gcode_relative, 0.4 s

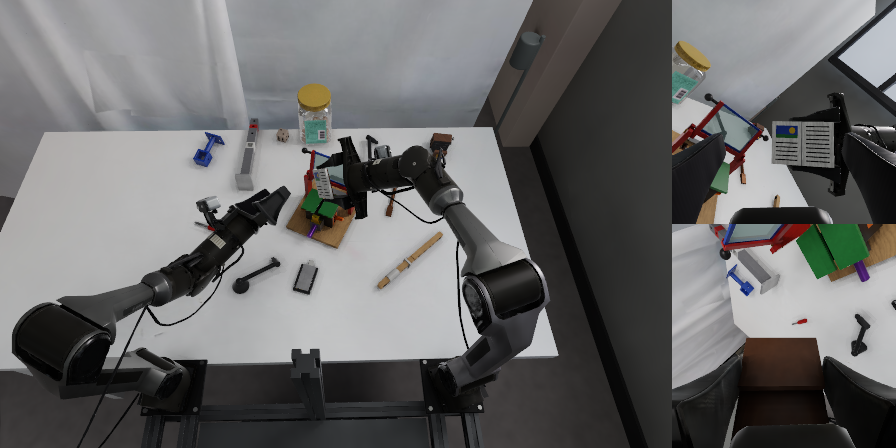R 363 -31 253, 30 74 -61, -74 -22 -64, 62. L 319 81 269, 76 -64 7, -46 -47 75, 99. Camera -142 -38 951, 50 -1 -87, -1 -100 1

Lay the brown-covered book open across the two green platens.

T1 G91 G1 X-1.7 Y34.1 Z3.8 A3.6 B1.9 C2.0 S21.2
T2 G91 G1 X0.0 Y0.0 Z0.0 A0.0 B0.0 C0.0 S99.5
